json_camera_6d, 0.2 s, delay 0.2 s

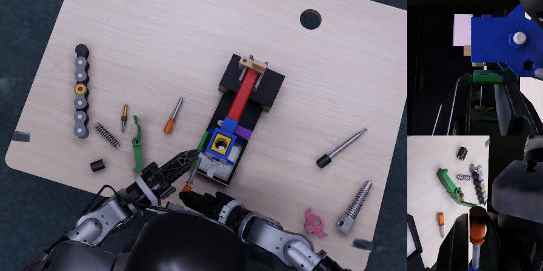R -30 110 917, -77 -29 57, -47 -35 -81, 13. L -17 33 890, 79 -60 10, 1 17 99, 18. Camera 1082, 0 -17 -99
{"right": {"position": [-0.030, 0.110, 0.917], "rotation": [-0.436, 0.890, -0.133, -0.466, -0.350, -0.813], "gripper": 0.013}, "left": {"position": [-0.017, 0.033, 0.890], "rotation": [0.609, 0.781, -0.137, 0.008, 0.166, 0.986], "gripper": 0.018}}

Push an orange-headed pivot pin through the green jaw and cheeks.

{"right": {"position": [-0.024, 0.108, 0.917], "rotation": [-0.453, 0.886, -0.096, -0.478, -0.332, -0.813], "gripper": 0.000}, "left": {"position": [-0.017, 0.033, 0.890], "rotation": [0.609, 0.781, -0.137, 0.008, 0.166, 0.986], "gripper": 0.000}}
